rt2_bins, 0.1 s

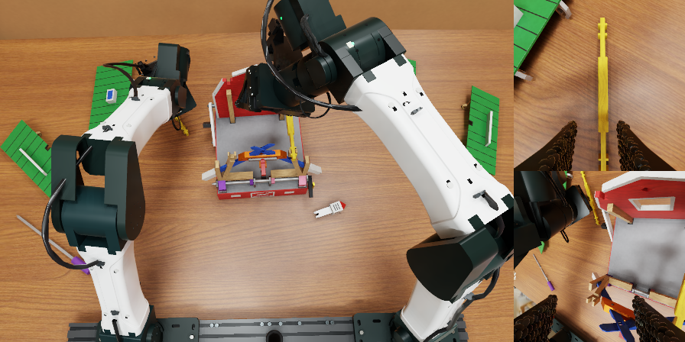R 382 27 270, 20 53 -83, 16 -85 -51, 60. L 514 241 58, 44 27 -86, 49 -87 -2, 33. Camera 67 33 789, 35 0 -94, -2 -100 0

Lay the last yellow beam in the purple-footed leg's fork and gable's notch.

0 128 128 128 128 128 128 100 129 129 126 128 129 128 167
